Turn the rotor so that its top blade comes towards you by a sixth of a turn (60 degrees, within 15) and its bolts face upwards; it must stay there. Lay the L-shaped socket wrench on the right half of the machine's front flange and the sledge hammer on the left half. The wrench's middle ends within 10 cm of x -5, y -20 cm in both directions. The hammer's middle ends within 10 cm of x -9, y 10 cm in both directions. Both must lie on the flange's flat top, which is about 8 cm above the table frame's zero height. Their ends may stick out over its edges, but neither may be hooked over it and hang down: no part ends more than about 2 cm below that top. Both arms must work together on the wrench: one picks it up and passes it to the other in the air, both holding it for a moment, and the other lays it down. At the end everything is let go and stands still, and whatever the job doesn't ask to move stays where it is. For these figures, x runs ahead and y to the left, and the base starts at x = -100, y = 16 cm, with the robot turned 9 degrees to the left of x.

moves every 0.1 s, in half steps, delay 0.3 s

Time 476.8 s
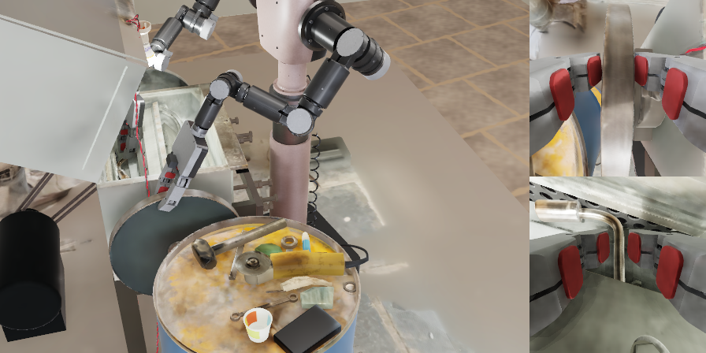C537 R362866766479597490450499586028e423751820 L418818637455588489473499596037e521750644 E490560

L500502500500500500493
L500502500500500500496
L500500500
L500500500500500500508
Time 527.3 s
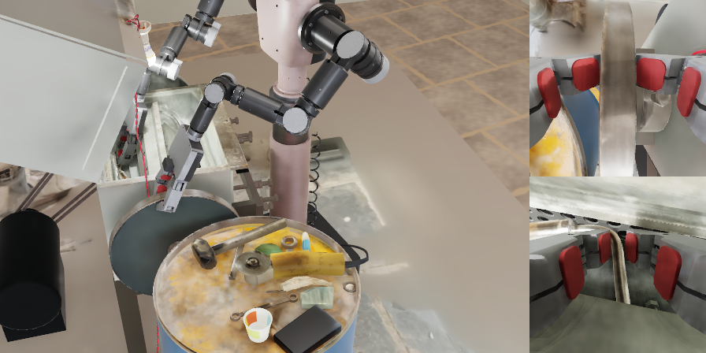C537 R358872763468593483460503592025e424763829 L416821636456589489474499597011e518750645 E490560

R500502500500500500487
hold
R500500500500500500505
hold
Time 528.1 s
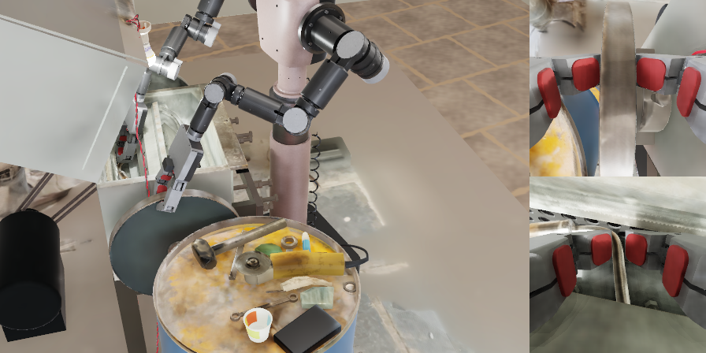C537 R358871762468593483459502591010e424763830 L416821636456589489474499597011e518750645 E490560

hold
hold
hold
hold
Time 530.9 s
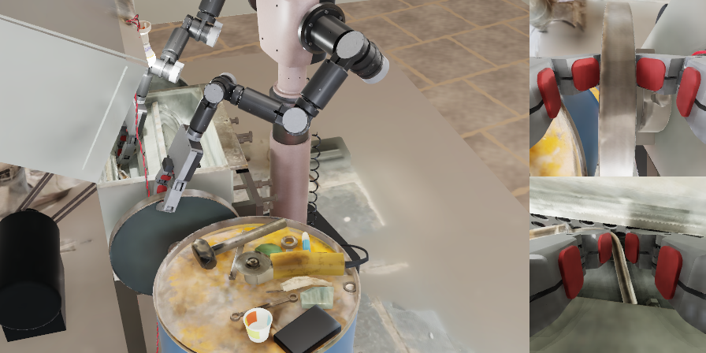C537 R357871763465593489466498594022e426761823 L416821636456589489474499597012e518750645 E490560

hold
hold
hold
hold
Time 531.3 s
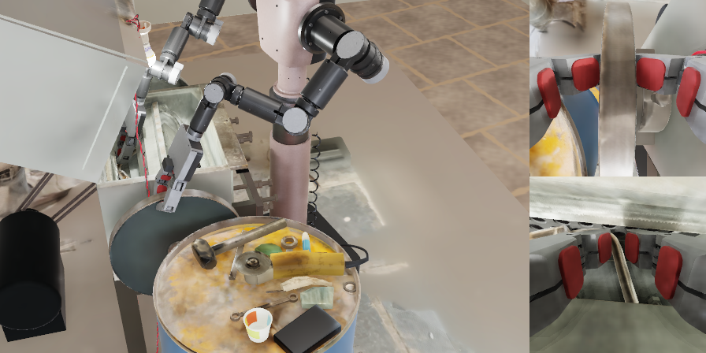C537 R357871763465593493469496595022e427756818 L416821636456589489474499597012e518750645 E490560

hold
R501500498 L504500499
R501498498499500502500 L506500500
R500498500e500524519 L504500501499500502500
hold
R500498500499500502500e502516511 L504502501
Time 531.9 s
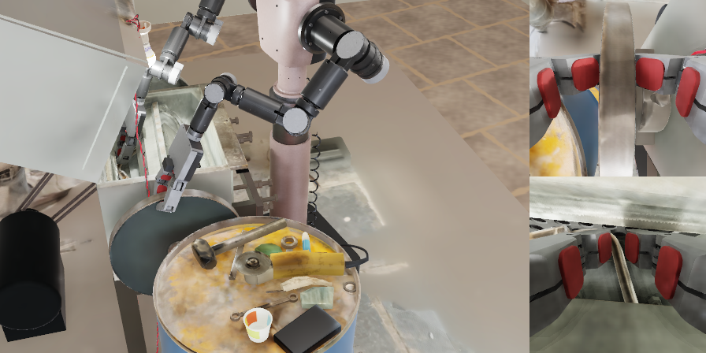C537 R357871763465593492469496595022e427756818 L416821636456589489474499597012e518750645 E490560

R501496498499500504500e503522516 L504502499
R501498498 L504500499499500502500
L504500501
R500500500499500502500 L504502501
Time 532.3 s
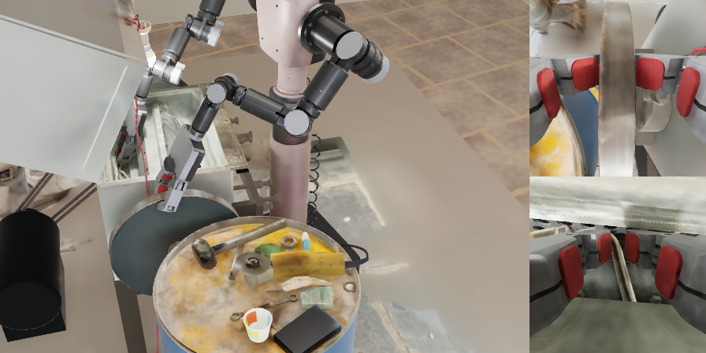C537 R357870763464593492469497595022e427759820 L416821637455588489475499597012e519752644 E490560

R500498500499500504500 L506500500499500502500
R501498498 L506500500
L504502501
hold
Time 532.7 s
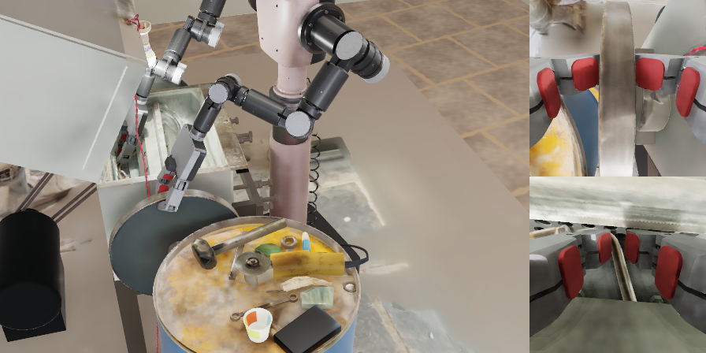C537 R357869763462592491470497595022e428761822 L417821637454588488475500597012e520753644 E490560

hold
hold
hold
hold
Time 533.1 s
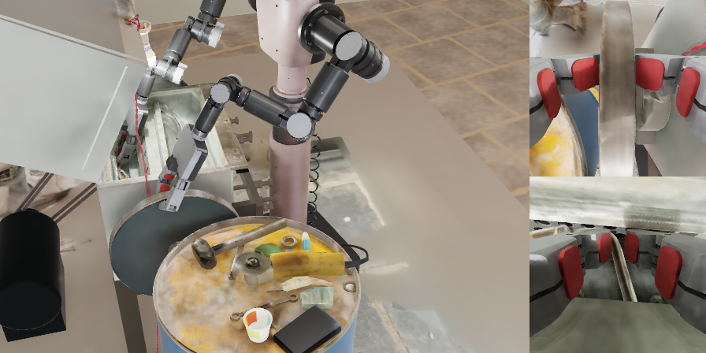C537 R357869763462592491470497595022e428762823 L417821637453588488475500597012e521753643 E490560

hold
R498502499
R499504497
hold
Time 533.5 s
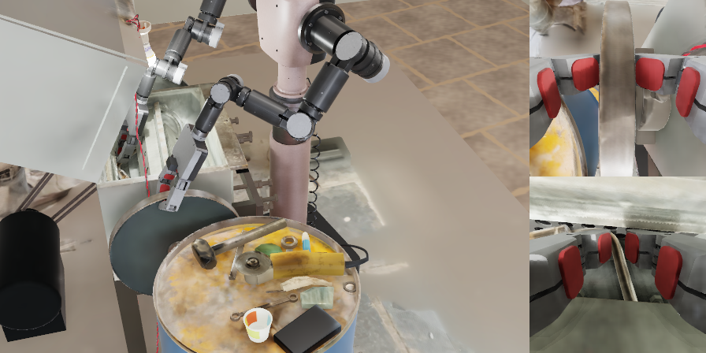C537 R357869763462592491470497595022e428762823 L417821637453588488475500597012e521753643 E490560

R500504500
hold
hold
hold
hold
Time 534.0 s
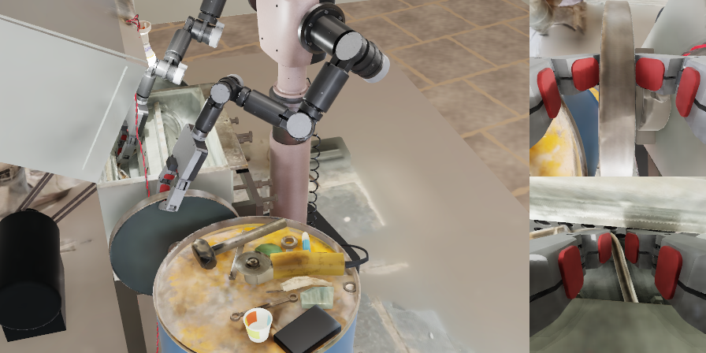C537 R357870763462592491470497595022e428762823 L417821637453588488475500597012e521753643 E490560

R501502498499500502490
R501502498499500502490
hold
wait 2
R500502500
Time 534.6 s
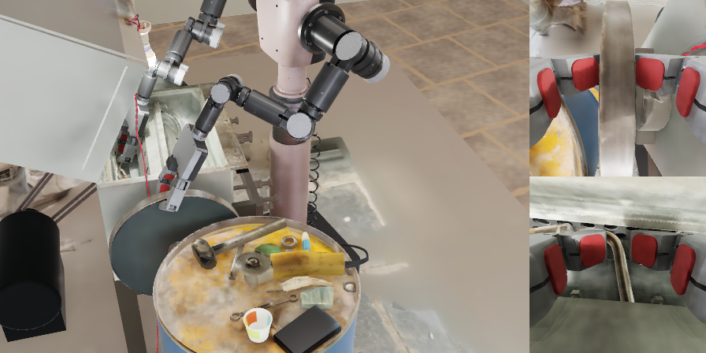C537 R357870763461592491470497595010e428763823 L417821637453588488475500597012e521753643 E490560

R502500501
hold
hold
hold
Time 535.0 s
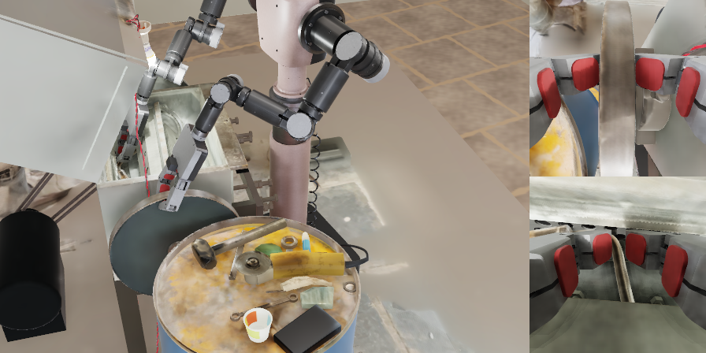C537 R357870763461592491470497595012e428763823 L417821637453588488475500597012e521753643 E490560

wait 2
R500498500500498500500
R501496498498496499500
hold
R498498499498496499500
R499496497496496499500
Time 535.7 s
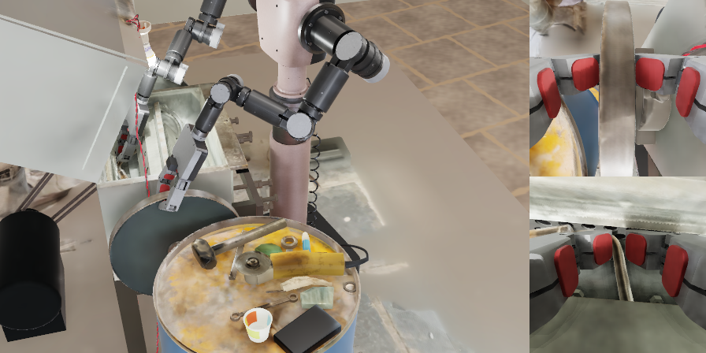C537 R357869763461592490469497595012e428764824 L417821637453588488475500597012e521753643 E490560

R500496500496496499500
hold
hold
hold
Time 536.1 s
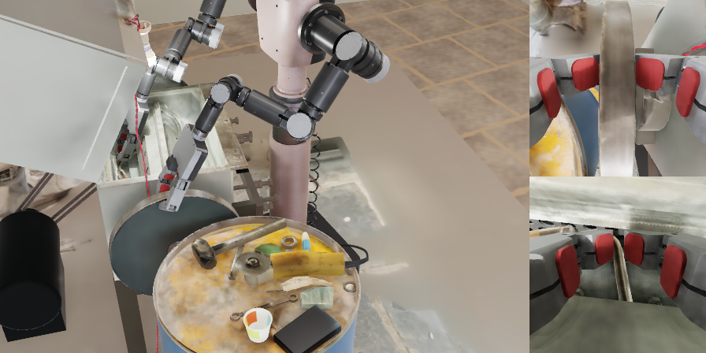C537 R357868763462592487467499594012e427765827 L417821637453588488475500597012e521753643 E490560

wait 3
R501500498502500501514
R501500498502500501514
R501500498502500501505
hold
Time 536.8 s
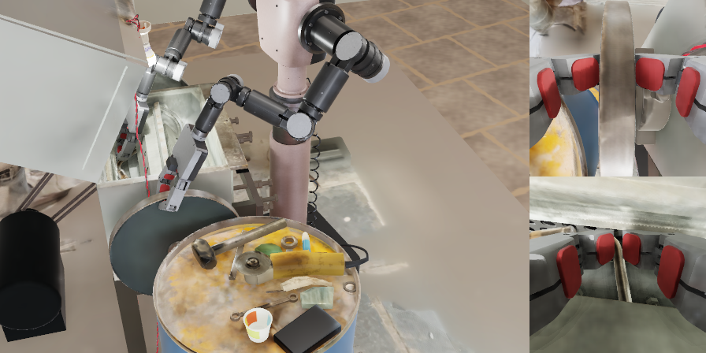C537 R357868763462591486466500594012e427766829 L417821637453588488475500597012e521753643 E490560

R501502498504500501500
hold
hold
hold
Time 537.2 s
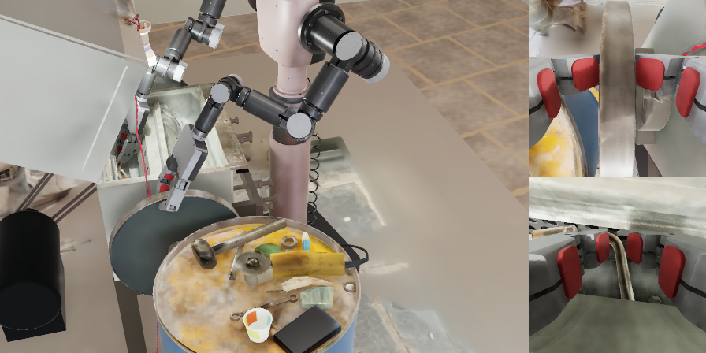C537 R357868762462592487466499594024e427765827 L417821637453588488475500597012e521753643 E490560

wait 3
R500504500
R500504500
R500504500
R501506498
R500500500
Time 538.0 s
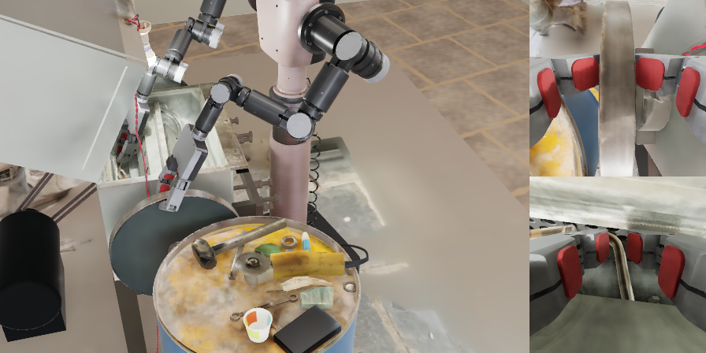C537 R357868762461591489466497594024e428764826 L417821637453588488475500597012e521753643 E490560

hold
R501500498
R503498499
hold
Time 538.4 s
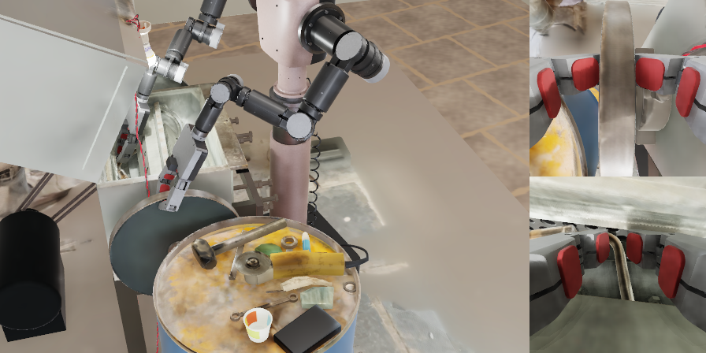C537 R357868762461591489466497594024e428764826 L417821637454588488475500597012e521753643 E490560

hold
hold
hold
hold
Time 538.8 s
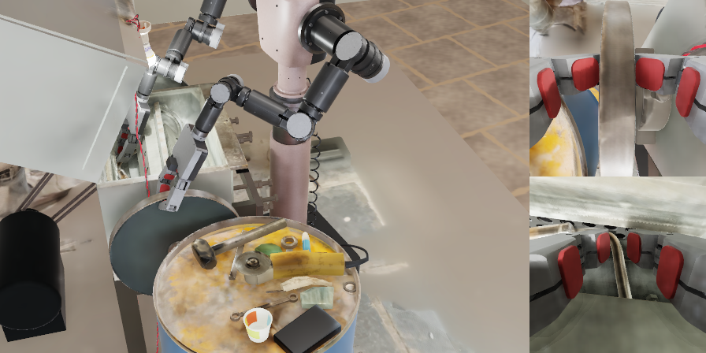C537 R358868763461592489466497594025e428765826 L418821637454588488475500597012e521753643 E490560

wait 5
R501502498500502500500
R501500498500506500500
R503500499500506500500
R501500496500506500500
R501500498500506500500
R501500496500506500500
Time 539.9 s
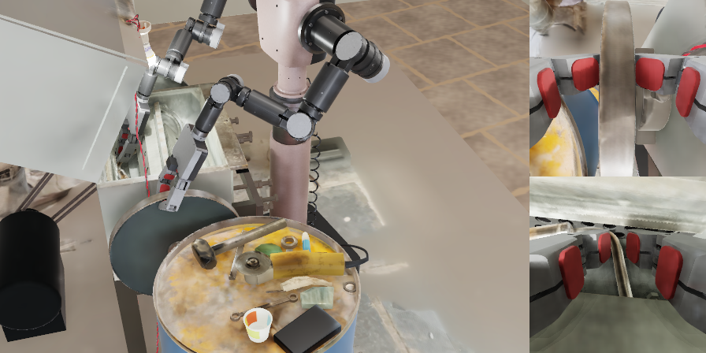C537 R358868763461592490469497595025e428764825 L418821637454588488475500597012e521753643 E490560

hold
hold
hold
hold
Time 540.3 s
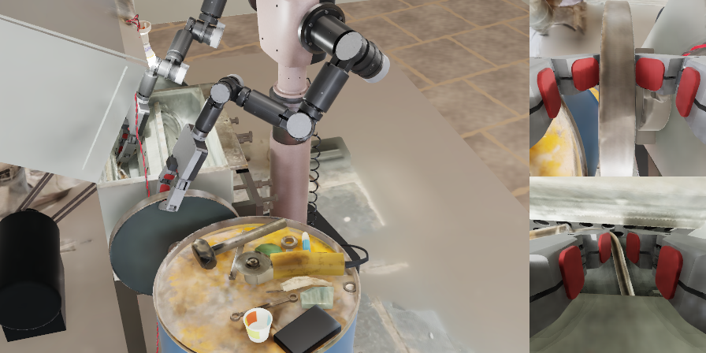C537 R358869764461592492473496596025e429763823 L418821637454588488475500597012e521753643 E490560

hold
R501504498
R499504497
R499504497
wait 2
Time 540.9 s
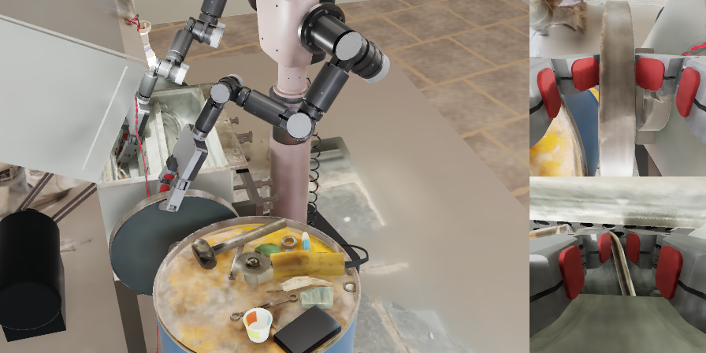C537 R358869764461592493473496596025e429763823 L418821637454588488475500597012e521753643 E490560

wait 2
R501504498
R499504497
R498504499
R499504497
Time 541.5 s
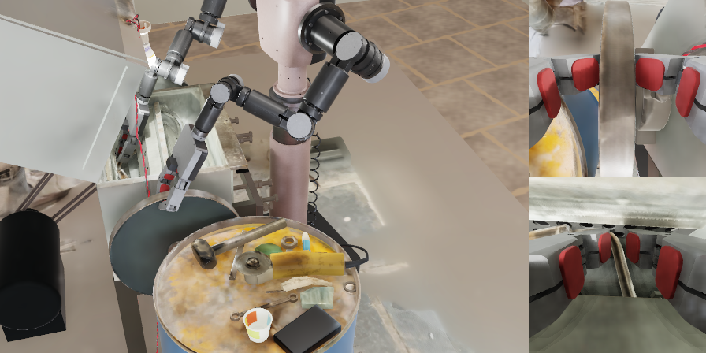C537 R358869763461592493473496596025e429763822 L418821637454588488475500597012e521753643 E490560

hold
hold
hold
hold
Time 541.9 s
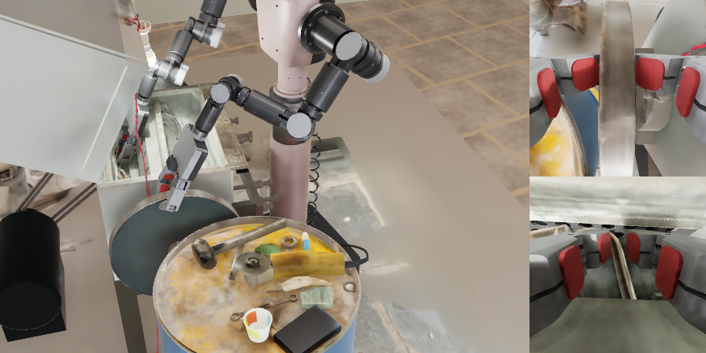C537 R358870763461592493473496596025e429762822 L418821637454588488475500597012e521753643 E490560

R501502498
R498504499
R498504499
R501504498
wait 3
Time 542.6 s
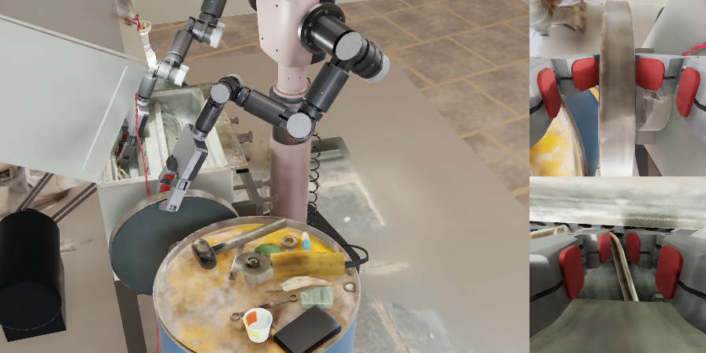C537 R357870763461592493473496596025e429762822 L418821637454588488475500597012e521753643 E490560

hold
hold
R499502497
R499504497
R499504497
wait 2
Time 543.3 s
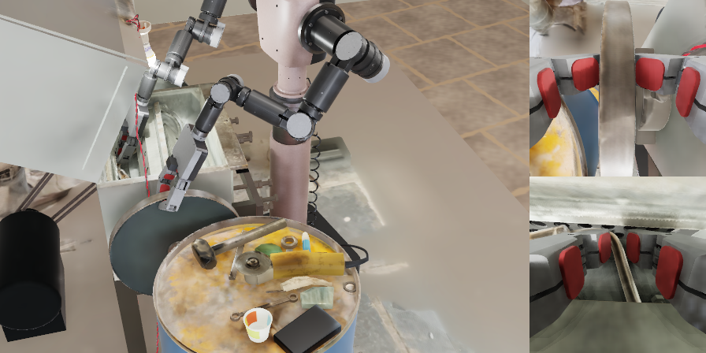C537 R357870763461592493473496596025e429762822 L418821637454588488475500597012e521753643 E490560

hold
hold
R501500498500498500487
R501500498500498500487
hold
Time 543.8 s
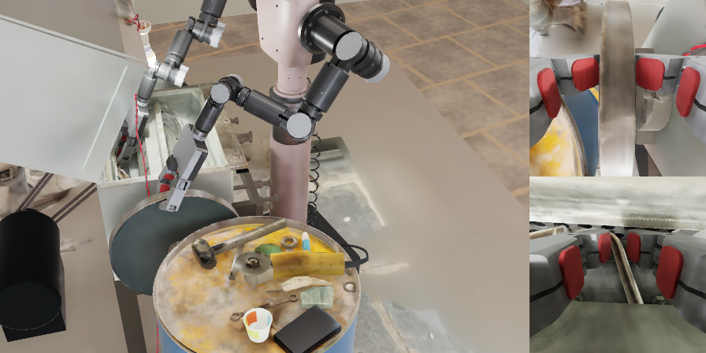C537 R357871763460592493473496596025e429762821 L418821637454588488475500597012e521753643 E490560

hold
R501500498500496500500
hold
hold
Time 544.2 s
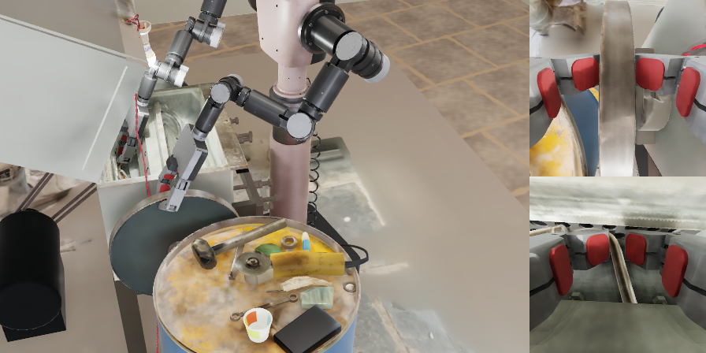C537 R357871763461592492473496596011e429762821 L418821637453588488475500597012e521753643 E490560

hold
hold
hold
hold
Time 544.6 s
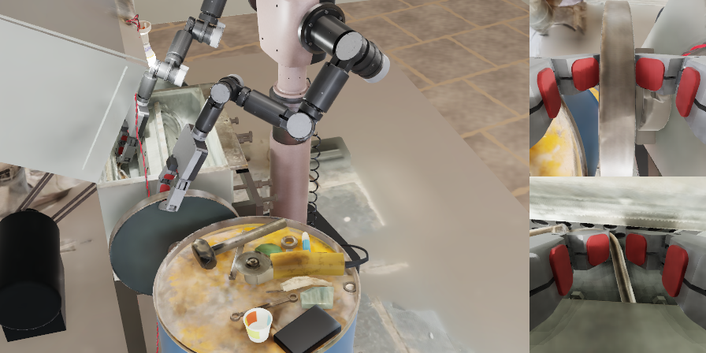C537 R357871763461592492472497596011e429762822 L418821637453588488475500597012e521753643 E490560

hold
R499500497500496500500
R498498499
hold
R499498497500496500500
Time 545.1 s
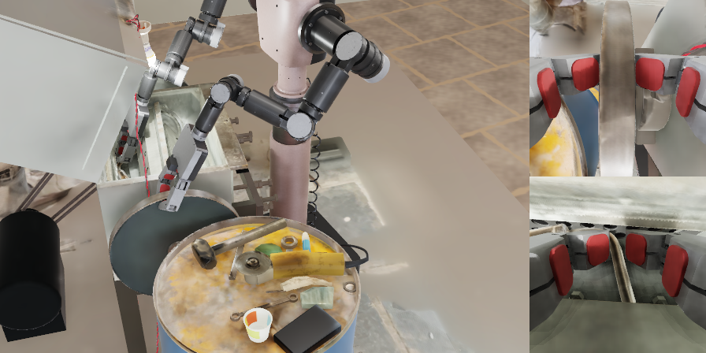C537 R357871763461592491471497596011e429762822 L418821637453588488475500597012e521753643 E490560

R499498497
R499498497
hold
hold
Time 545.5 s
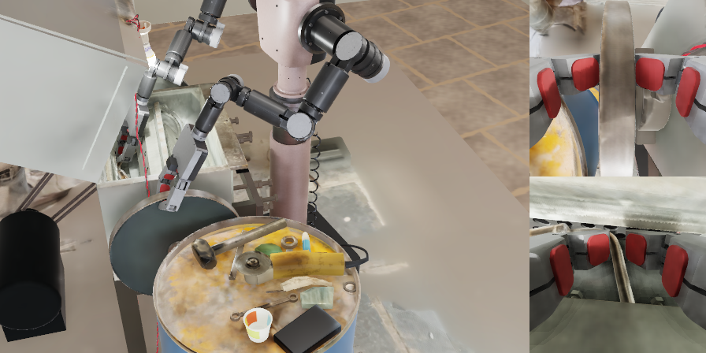C537 R357870763461592491469497595011e428763823 L418821637453588488475500597012e521753643 E490560

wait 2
R501498498498498499500
R500498500
R498498499496500499500
R499498497
R498496499496500501500
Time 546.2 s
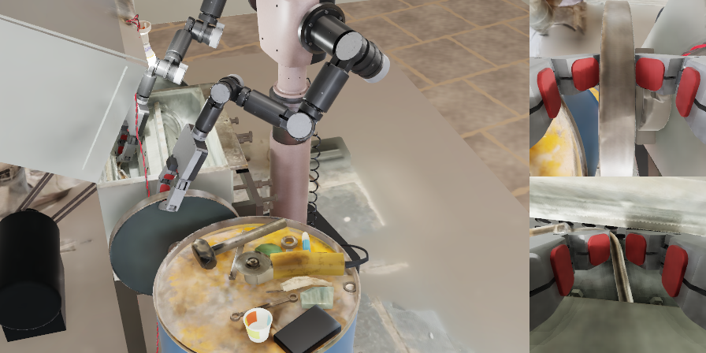C537 R357870763461592490468497595011e428764825 L418821637453588488475500597012e521753643 E490560

R500496500
hold
hold
hold
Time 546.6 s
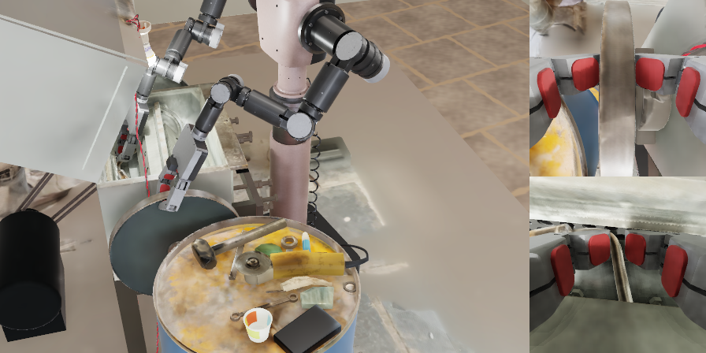C537 R357869763462592488468500595011e428765827 L418821637453588488475500597012e521753643 E490560

hold
hold
hold
hold
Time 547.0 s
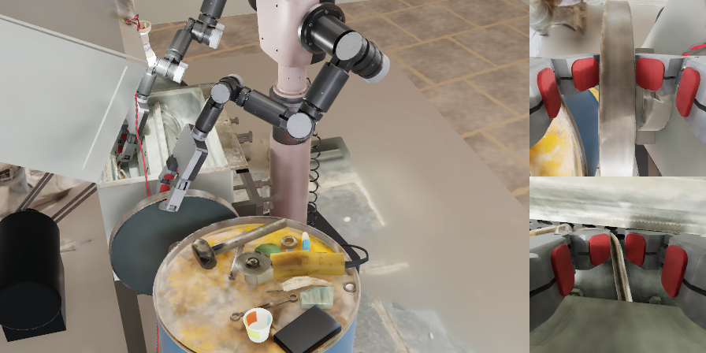C537 R357869763462592487468500595011e428766827 L418821637453588488475500597012e521753643 E490560

R499500497500496500500
R499500497502492501500
R498500499502490501500
R501500498502488501500
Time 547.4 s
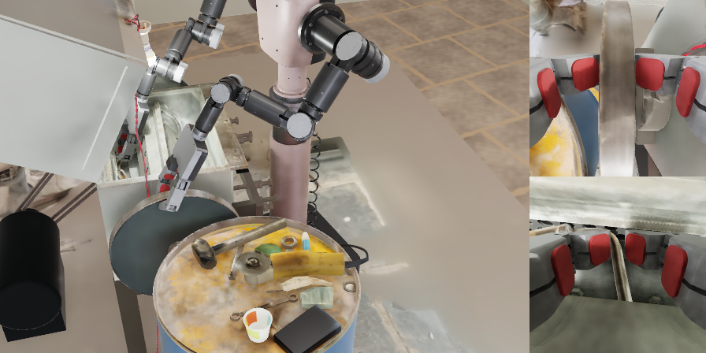C537 R357869763462592487468500595011e427766828 L418821637453588488475500597012e521753643 E490560

R501500498502490501500
R499500497502490501500
R499500497502494501500
hold
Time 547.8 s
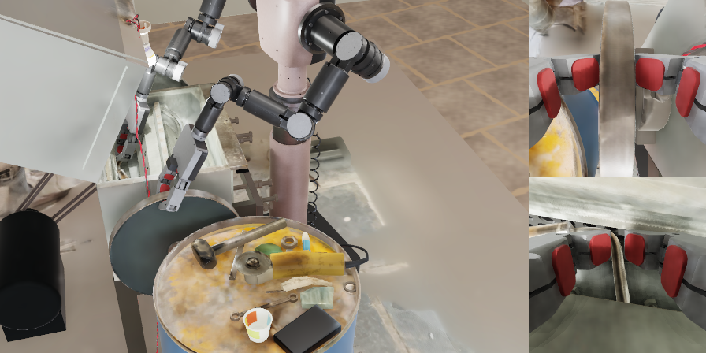C537 R357869763462592486462499593011e427766829 L418821637453588488475500597012e521753643 E490560

hold
hold
hold
R504494499498502499516
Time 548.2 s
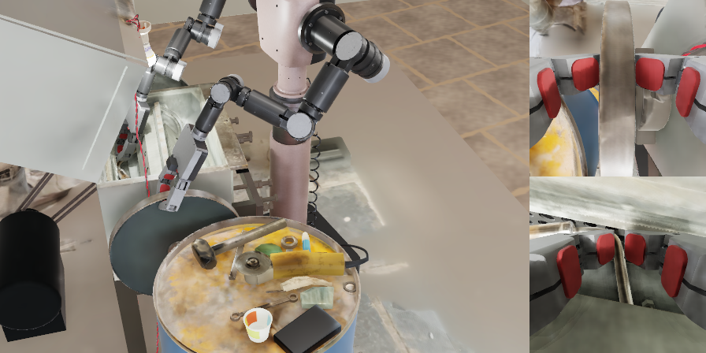C537 R357869763463592485460498591011e426766830 L418821637453588488475500597012e521753643 E490560

R508486501496506501516
R511484499495508503500
R511484499495508503500
R511484499496508501500
R511484498494508500500
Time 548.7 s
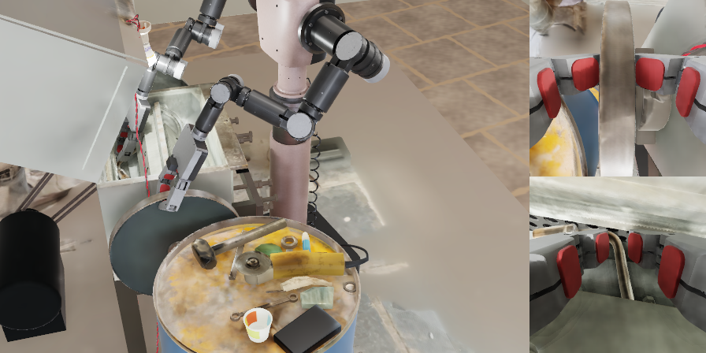C537 R358866763461591485463500593025e427768831 L418821637453588488475500597012e521753643 E490560

R511490487493504502517
R512498477491500501517
R513500475492498499500
R507500485
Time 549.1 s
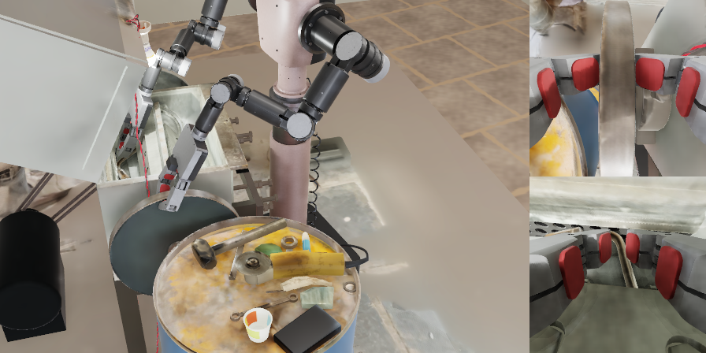C537 R360863763459590484469503595024e429770834 L418821637453588488475500597012e521753643 E490560

R508498484494500500500
R511498474491500501500
R513500473492498499500
R509500486
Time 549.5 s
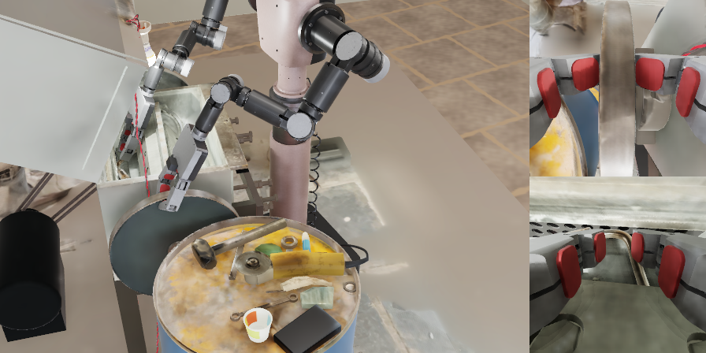C537 R362862759459589479470508595039e430772835 L418821637453588488475500597012e521753643 E490560

R507500485497498501540
R510498478496498501540
R510498478496496499512
R508500484
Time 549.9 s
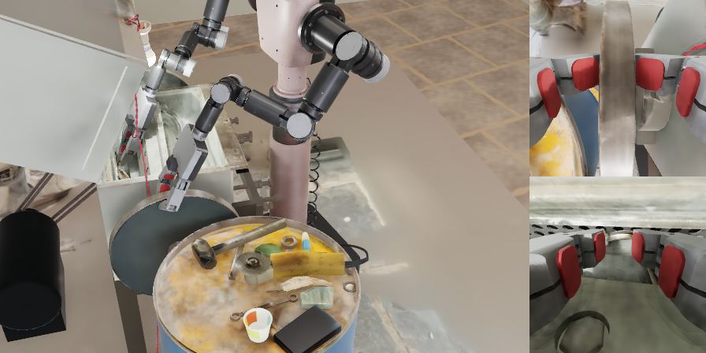C537 R363862755459588475469512594040e431774836 L418821637453588488475500597012e521753643 E490560

R508498484497498501500
R508498484
R507500485498496499500
R505498485
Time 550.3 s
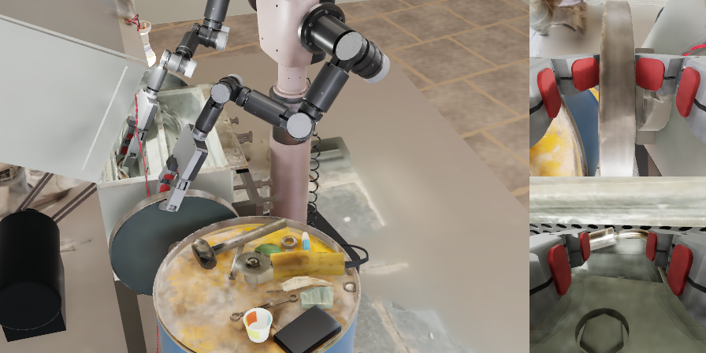C537 R365861751459587473469515594080e432774835 L418821637453588488475500597012e521753643 E490560

R506500489
R504500489497498501500
R504498489
R505500491
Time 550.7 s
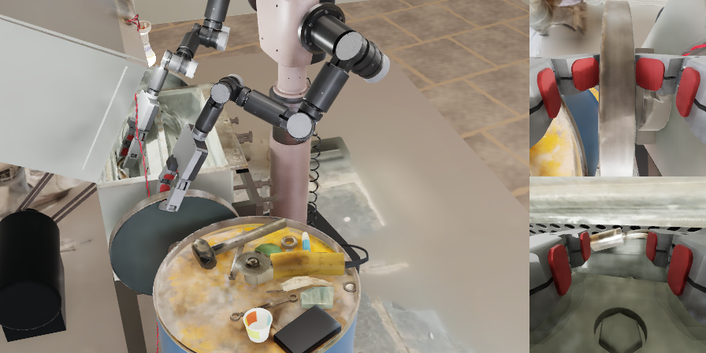C537 R366861749459587471468516593080e433774834 L418821637453588488475500597012e521753643 E490560

R505500491
R505500491498498499500
R503500492
R502500494
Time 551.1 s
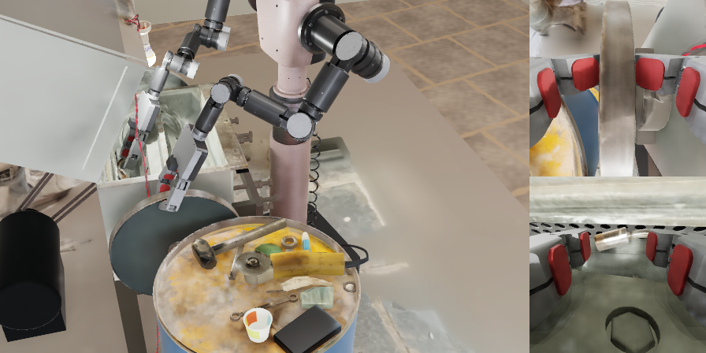C537 R367861747459586470467517593080e433774834 L418821637453588488475500597012e521753643 E490560

R503500492
R504500493
R503500492498498499500e509506499
R503500492e509508499
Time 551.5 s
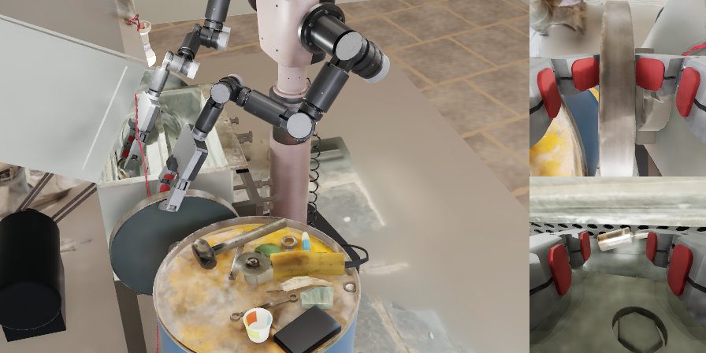C537 R367861746459586469467518593080e433774833 L418821637453588488475500597012e521753643 E490560

R504500495
R504500495
R502500494
R503500492498498499500
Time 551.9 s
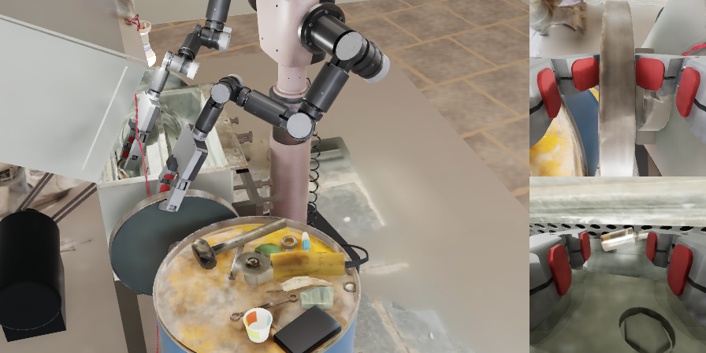C537 R368860745460586468467519592080e434775833 L418821637453588488475500597012e521753643 E490560

R502500494
R502500494
R504500495
hold
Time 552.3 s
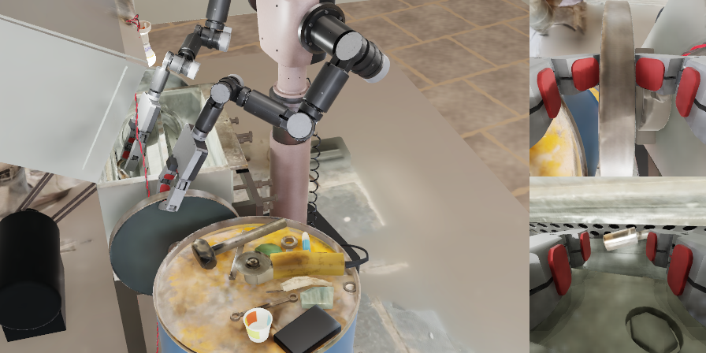C537 R368860743460586467467520592080e435775832 L418821637453588488475500597012e521753643 E490560

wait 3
R497504497
R496508494503500503500
R497508497
R500506494502500501500
R497506495503502499500
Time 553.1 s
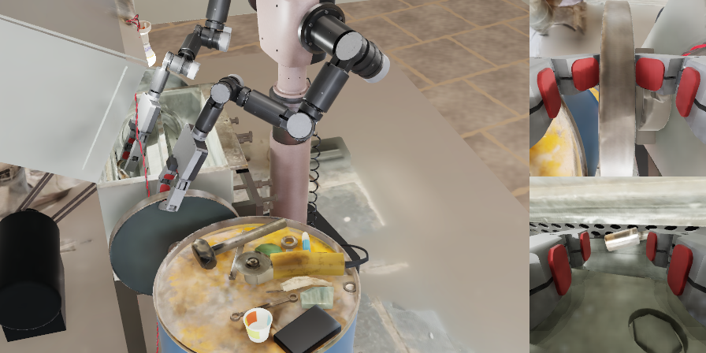C537 R368861743460586468467519592080e435774832 L418821637453588488475500597012e521753643 E490560

R497504495
R497504495502500501500
R499506497504500501500
R497504495
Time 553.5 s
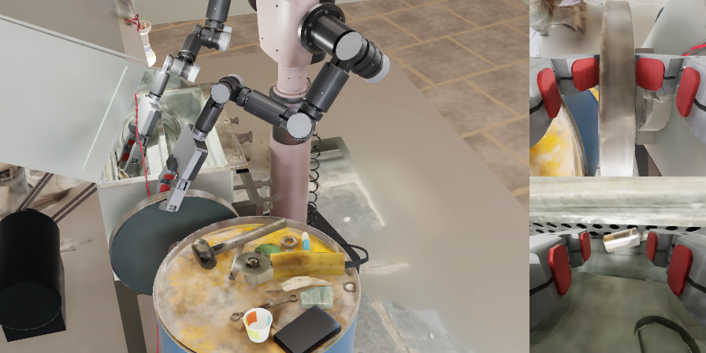C537 R367862742459586470467517593080e435773829 L418821637453588488475500597012e521753643 E490560

R497502495502502501500
R499504497
R499504496
R499504497
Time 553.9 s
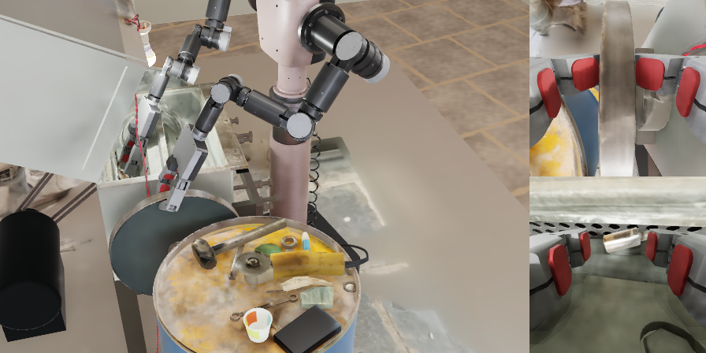C537 R367863742459586471468515593080e435772827 L418821637453588488475500597012e521753643 E490560

R499504497502500501500
R499504497
R499504496502500501500
R499504496
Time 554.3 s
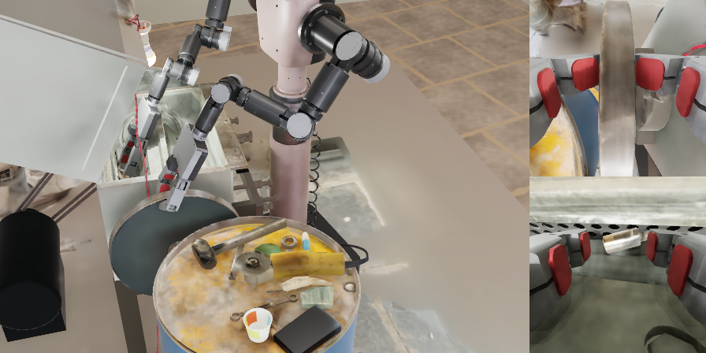C537 R367864742458587472468515594080e435771825 L418821637453588488475500597012e521753643 E490560

R497502495502502501500
R499502497
hold
hold
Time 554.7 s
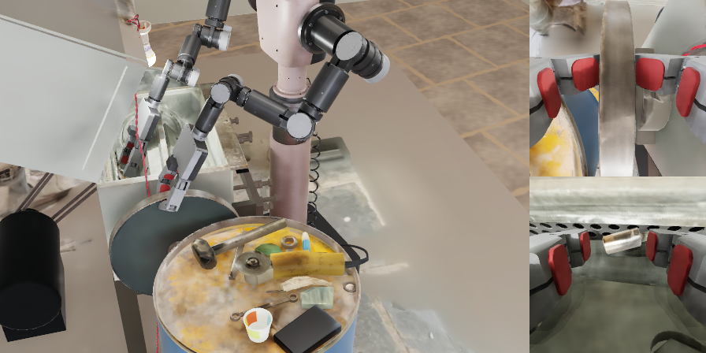C537 R367865741458587474469513594080e435769823 L418821637453588488475500597012e521753643 E490560

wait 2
R499504497
R497504497
R498504499
hold
